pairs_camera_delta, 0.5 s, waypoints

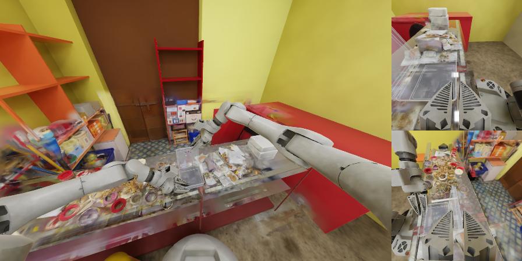R -23 117 732, -59 68 44, -6 -59 81, 31. L -51 340 654, 69 50 52, 23 53 -81, 20. Base. Camera 671, 0 -84 -54

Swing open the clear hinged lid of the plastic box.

R: position x=+0 y=+0 z=+0 grip=-1 | L: position x=-45 y=-47 z=-19 rotation rx=-0.6 ry=-4.4 rz=-1.3 grip=+1 | base forward=+0 left=+0 turn_left=+0.0
